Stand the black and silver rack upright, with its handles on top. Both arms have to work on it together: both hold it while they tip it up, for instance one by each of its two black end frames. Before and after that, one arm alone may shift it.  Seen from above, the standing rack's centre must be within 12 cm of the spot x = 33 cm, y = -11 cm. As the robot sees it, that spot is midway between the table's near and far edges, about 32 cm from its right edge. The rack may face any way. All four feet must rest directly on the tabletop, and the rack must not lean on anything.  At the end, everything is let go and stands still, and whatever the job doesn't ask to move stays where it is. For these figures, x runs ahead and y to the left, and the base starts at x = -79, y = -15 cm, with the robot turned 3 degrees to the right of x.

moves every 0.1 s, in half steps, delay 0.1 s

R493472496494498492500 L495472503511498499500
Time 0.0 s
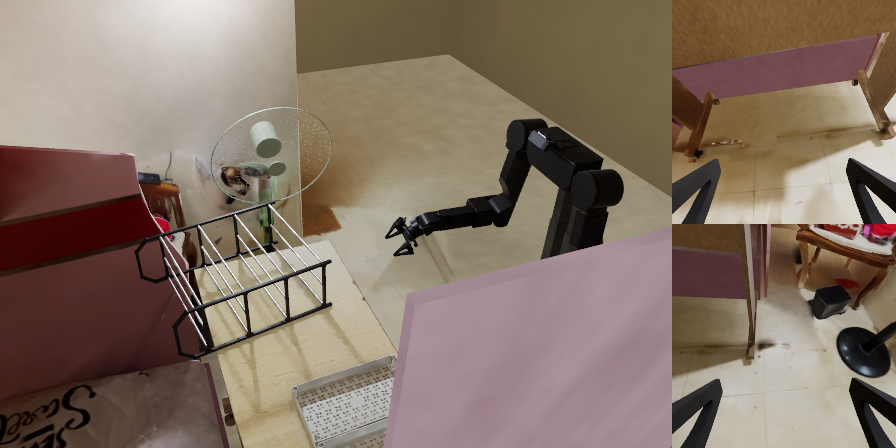C535 R551863737418555485473486595099e661836775 L590858607421552466470516594099e705836636

R483442486486496483500 L489442501522496497500
R461390485481496486500 L475394500527494502500
R442356486481496488500 L460364500528494505500
R440350483483496488500 L460360508526496504500
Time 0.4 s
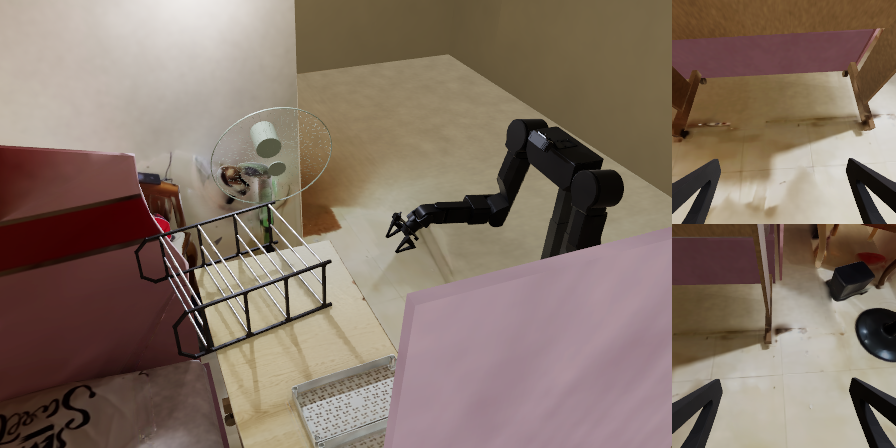C535 R551855734430568477469500595099e656835774 L590851608427563474468502595099e700836636

R445362480485494487500 L462366507524494503500
R448372477488492486500 L464372507521494500500
R446372479492494487500 L461376511519496500500
R447374477495494488500 L458376512515498500500
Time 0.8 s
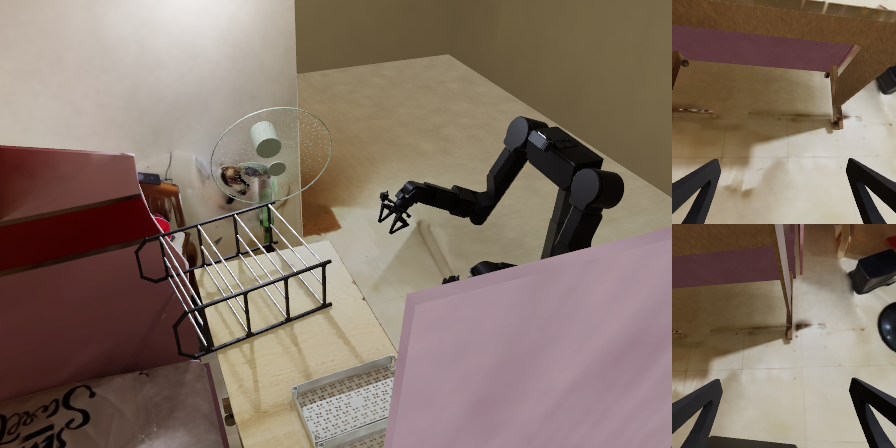C535 R543831729442575467464513592099e637829771 L584829610432571483464488592099e684833634

R448380473498492487500 L460380514513498498500
R446388470502492486500e376398540 L457382516508496496500
R446390466506492487500e360346602 L455384517504498495500e447362305
R445398482524492491500 L458394514493502489500e459278235
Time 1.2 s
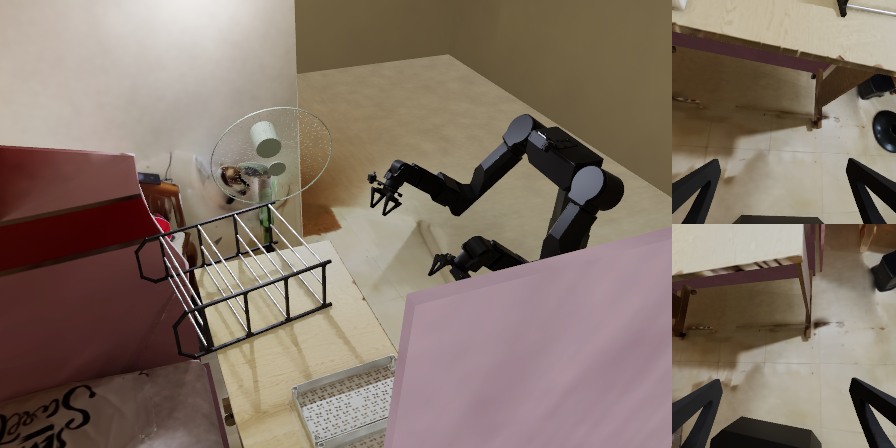C535 R535808721454579459461523589099e615814771 L575807616434574493462475589099e666820626

R444400484526494491500 L472404474475494479500e453250279
R447400462522494490500e402304513 L463400492475496479500e430252369
R447402462530494493500e418298487 L453396510476498484500
R438400476535500496500 L453402508473498487500
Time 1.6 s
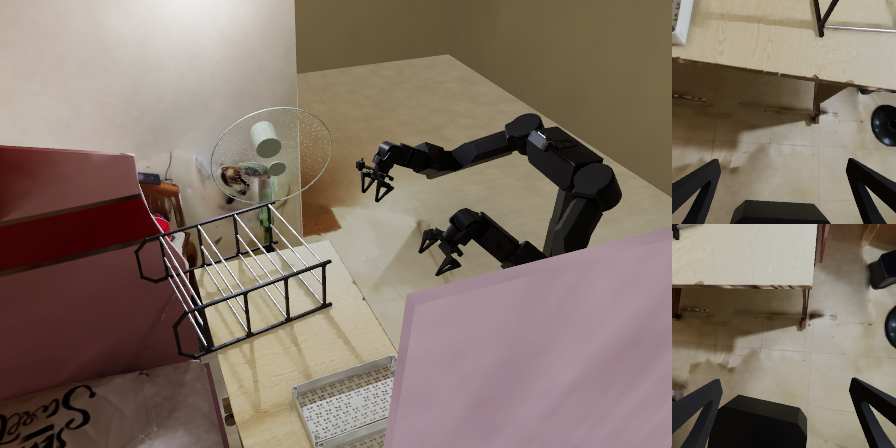C535 R527788714463587468456514588099e594779782 L567787618441580487459485590099e655781593

R435402479532504498500 L455414504475496488500
R459446485520504498500 L472452495482494492500
R483482486509502499500e491452474 L487478496492496498500e487454507
R499512497e499490496 L499510502e497492501
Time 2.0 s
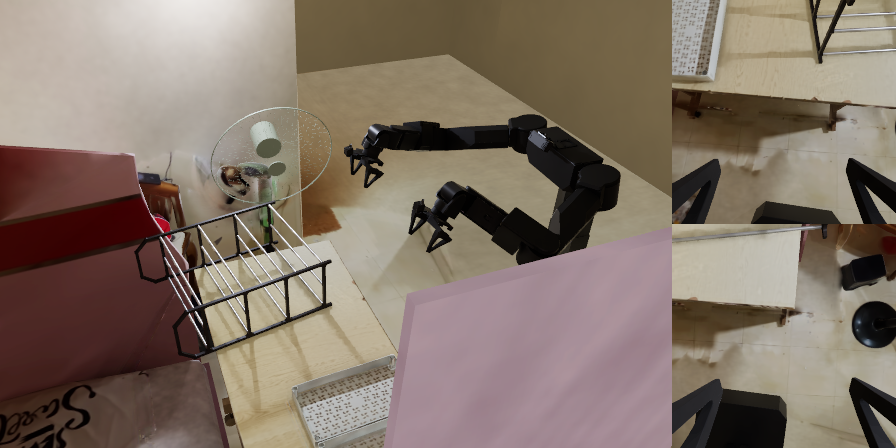C535 R518772711464591482457501590099e586751775 L560771619446580475457499590099e645753593

R497508501 L501512498
R496498501 L501504498
R496498501 L501502498
hold
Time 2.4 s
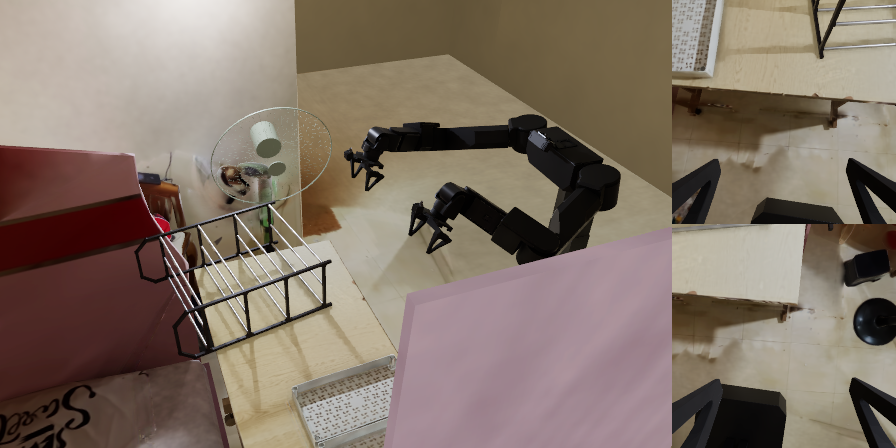C535 R518774710466592483456501590099e586750774 L561773620447581475457500590099e644752593

hold
R498496499
R498494499
R500496500
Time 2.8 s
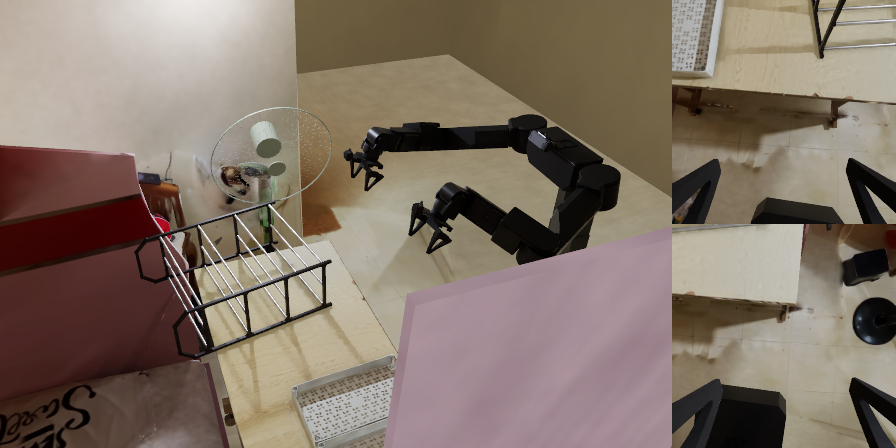C535 R518774711466592483456500590099e586750774 L561773619448581475457500590099e644752593

hold
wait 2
B505499502
B509498502
B514497502
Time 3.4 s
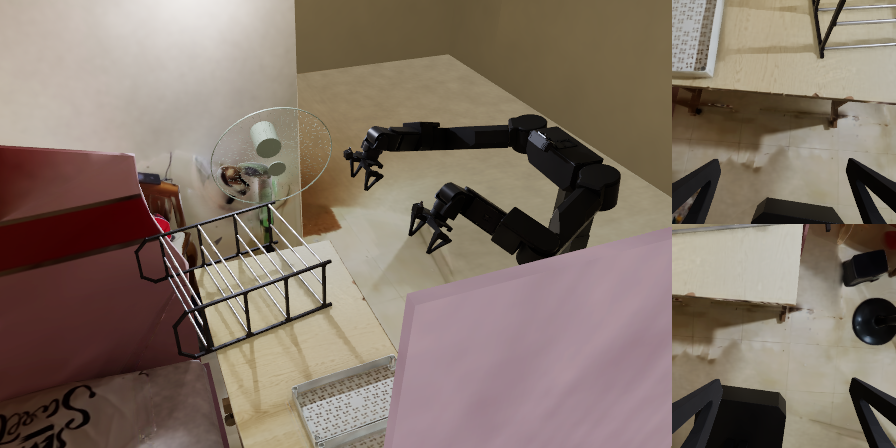C535 R518774710465592483456500590099e585750774 L561773619448581475456500590099e644752593

B518496502
B520495502
B520495502
B520494502
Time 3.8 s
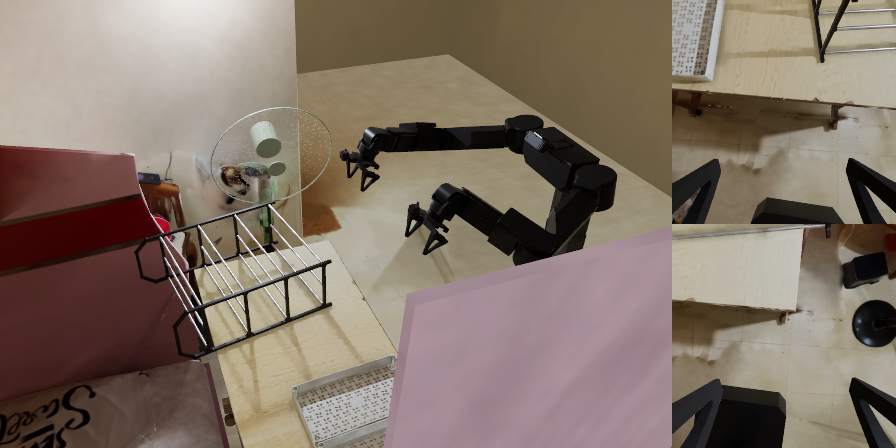C535 R514774709466592483456500590099e582750773 L557773618448581474456500590099e641752592

B520494502
B520494502
B520495502
B520495502
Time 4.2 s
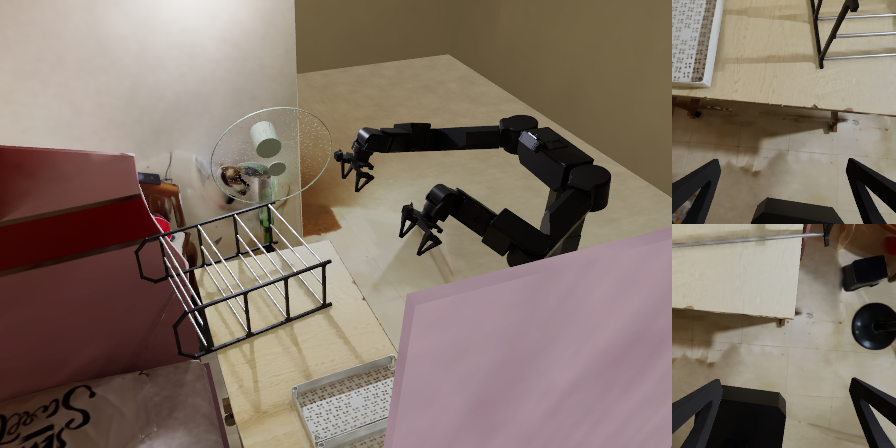C535 R509774708466592483456500590099e577750772 L553773617448581474456500590099e637752591

B520495502
B520495502
B520494502
B520494501
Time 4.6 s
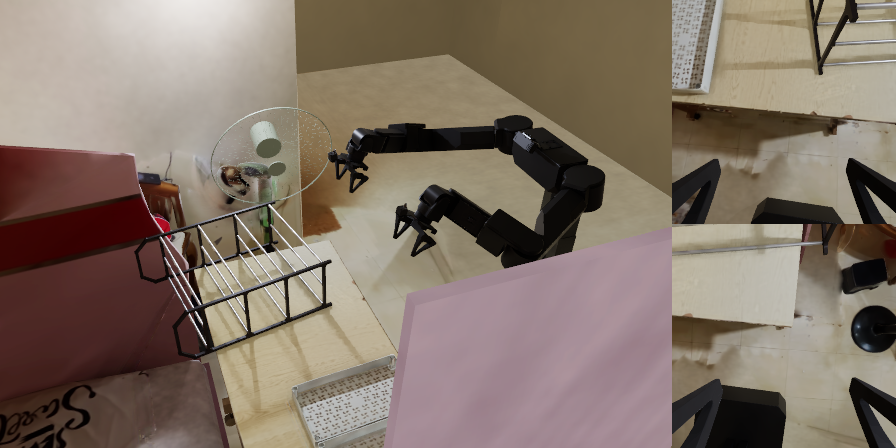C535 R504774707466592483455500589099e571750771 L548773616448581474455500590099e632752591

B520494502
B520495502
B520495502
B520495502
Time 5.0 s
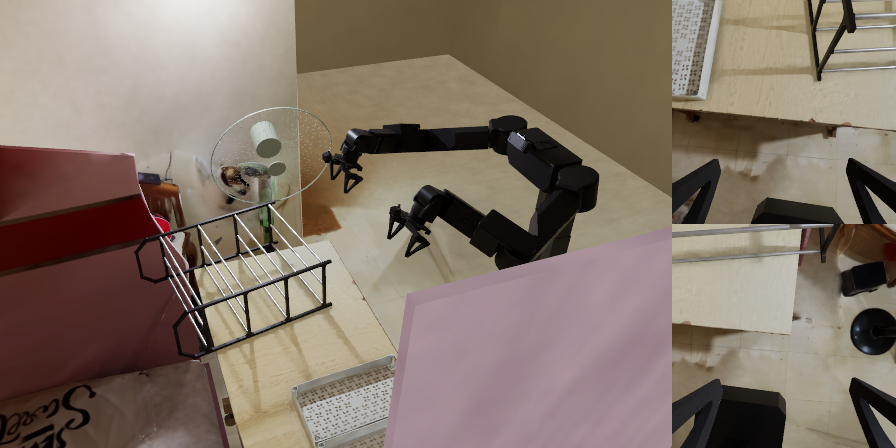C535 R499774705466592482455500589099e566750770 L543773615448581474455500589099e627752590

B520495502
B520494502
B520494502
B520494502
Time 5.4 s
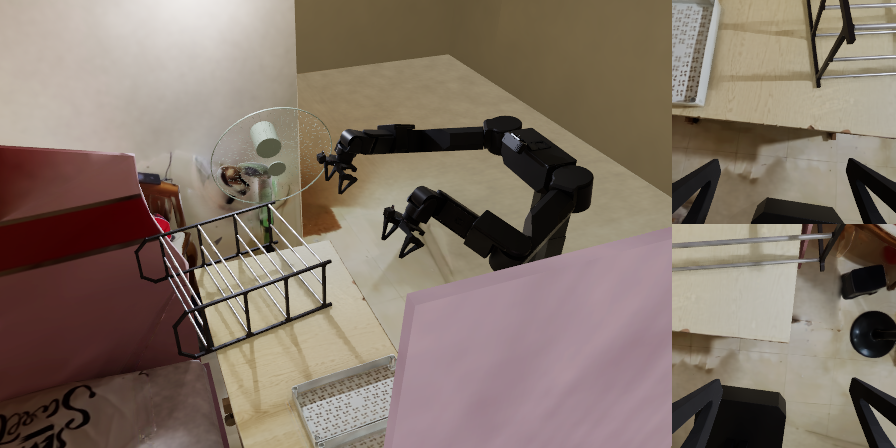C535 R494774704466592482455500589099e561750769 L539773614448581474455500589099e623752589

B520495501
B520495501
B520495502
B520495502
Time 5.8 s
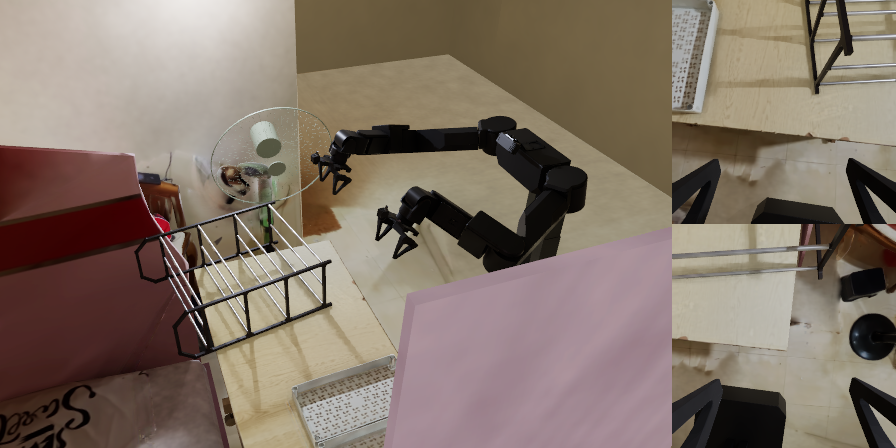C535 R489774703466592482455500589099e556750768 L534773613448581473455500589099e619752588

B520494502
B520494502
B520494502
B520495502
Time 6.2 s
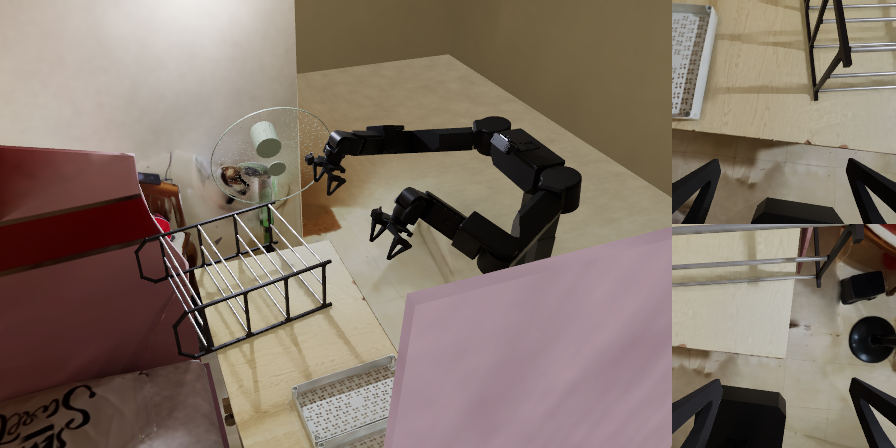C535 R484774702466592482454500589099e550750767 L529773612448581473454500589099e614752587

B520495502
B520495502
B520495502
B520494502
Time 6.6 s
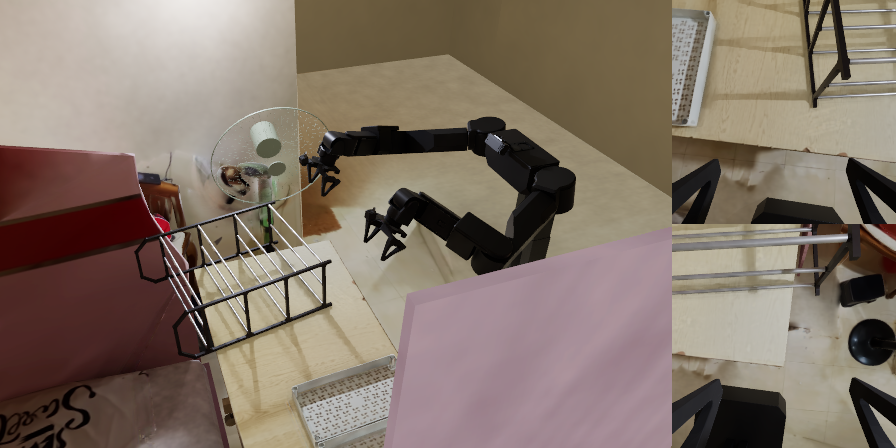C535 R480774701466592482454500589099e546750766 L525773611448581473454500589099e610752587

B520494501
B520494501
B520494502
B520495502
